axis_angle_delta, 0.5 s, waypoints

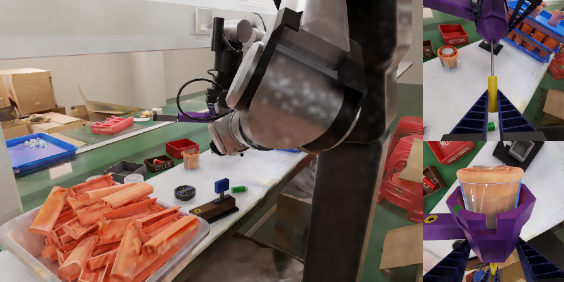R 341 -15 168, 7 8 -99, -65 -75 -10, 68. L 242 82 129, 52 -72 -45, -70 -67 25, 16. Camera -192 761 439, 57 -75 -34, -80 -60 -1

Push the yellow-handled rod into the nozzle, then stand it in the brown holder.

right position: 0.0 0.0 0.0; gripper: 2.6
left position: -4.0 8.8 1.6; rotation: -0.59 0.54 0.60 30.4; gripper: 0.0
